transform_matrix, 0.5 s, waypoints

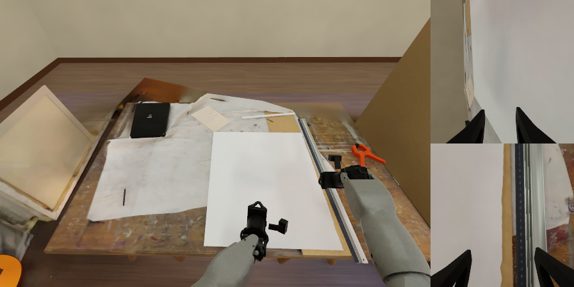R 700 -429 74, 52 -2 -86, -4 -100 0, 60. L 573 -106 94, 87 -27 -42, -43 1 -90, 29. Base. Camera 158 58 850, 71 0 -70, -1 -100 -1
right matrix: 0.856 -0.037 0.516 0.700 -0.031 -0.999 -0.021 -0.429 0.517 0.002 -0.856 0.074; gripper: 0.060
left matrix: -0.253 -0.433 0.865 0.573 -0.961 0.014 -0.275 -0.106 0.107 -0.901 -0.420 0.094; gripper: 0.029
base: 0.000 0.000 0.000

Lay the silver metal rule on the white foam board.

right matrix: 0.855 -0.037 0.517 0.700 -0.030 -0.999 -0.023 -0.430 0.517 0.004 -0.856 0.074; gripper: 0.061
left matrix: -0.256 -0.443 0.859 0.573 -0.961 0.017 -0.277 -0.106 0.108 -0.897 -0.430 0.094; gripper: 0.030
base: 0.021 -0.012 0.000
